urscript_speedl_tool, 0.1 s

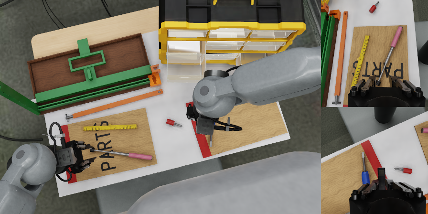R 122 1090 195, 1 100 0, -99 1 12, 17. L -210 1107 94, 33 93 19, 26 11 -96, 31. Camera 1197, 0 98 21, 100 0 0

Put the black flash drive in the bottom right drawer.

speedl(in_tool([-0.073, -0.074, -0.026, -0.01, -0.03, 0.28]), a=5) # right
rq_move(255) # right
speedl(in_tool([0.017, 0.017, 0.029, -0.15, -0.07, 0.28]), a=5) # left
rq_move(170) # left
